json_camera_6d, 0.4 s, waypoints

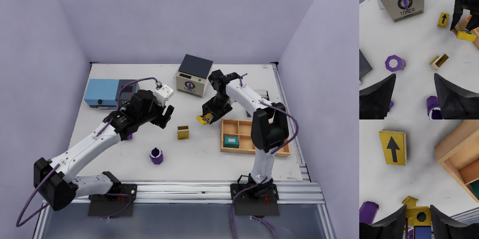R 136 -7 982, -8 47 88, 63 71 -32, 45. L -73 -31 864, 48 -30 82, 79 57 -24, 73. Camera 957, -1 -47 -88
{"right": {"position": [0.136, -0.007, 0.982], "rotation": [0.775, -0.521, 0.357, 0.626, 0.709, -0.324], "gripper": 0.045}, "left": {"position": [-0.073, -0.031, 0.864], "rotation": [0.395, -0.764, -0.510, 0.785, 0.569, -0.244], "gripper": 0.073}}

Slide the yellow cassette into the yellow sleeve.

{"right": {"position": [0.127, -0.006, 0.961], "rotation": [0.757, -0.514, 0.403, 0.639, 0.710, -0.296], "gripper": 0.000}, "left": {"position": [-0.005, -0.019, 0.844], "rotation": [0.442, -0.723, -0.530, 0.724, 0.637, -0.264], "gripper": 0.074}}
